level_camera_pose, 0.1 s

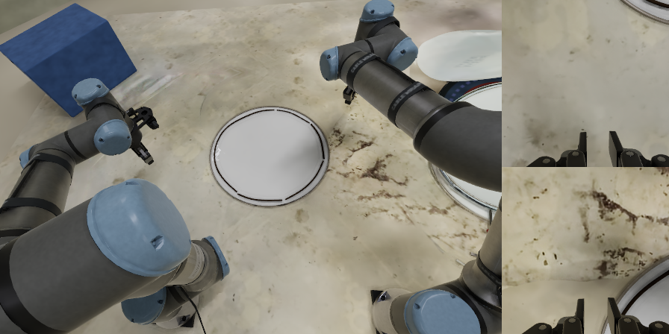R 289 702 667, 0 100 0, -58 0 -82, 25. L -427 702 455, 0 100 0, 69 0 -72, 24. Camera 873, -9 86 50, 99 10 0
R572676417500600500442500418025 L393675364500600500569500428024

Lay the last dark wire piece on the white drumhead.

done
